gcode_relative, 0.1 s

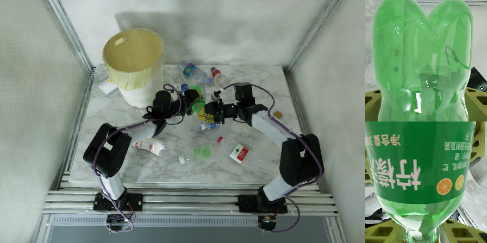R 313 -39 213, -6 97 -22, 1 -22 -98, 29. L 391 -28 208, 47 -88 -11, 5 -10 99, 55. Camera -119 47 953, 48 -1 -88, 1 -100 1

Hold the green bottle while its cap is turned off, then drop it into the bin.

T1 G91 G1 X0.0 Y0.0 Z0.0 A0.0 B0.0 C0.0 S0.0
T2 G91 G1 X0.0 Y0.0 Z0.0 A0.0 B0.0 C0.0 S15.1
